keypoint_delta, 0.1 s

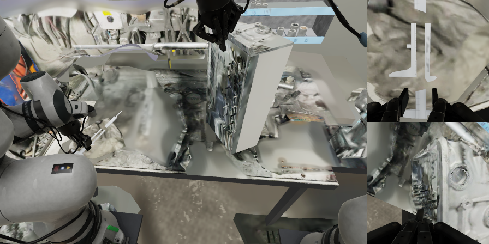R 86 276 505, 24 96 10, 88 -26 39, 0. L -456 673 483, 0 100 0, 89 0 -46, 40. Camera 708, -5 75 66, 100 6 0

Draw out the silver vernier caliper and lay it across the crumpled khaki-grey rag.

R500500500 L501500499495500503503500499
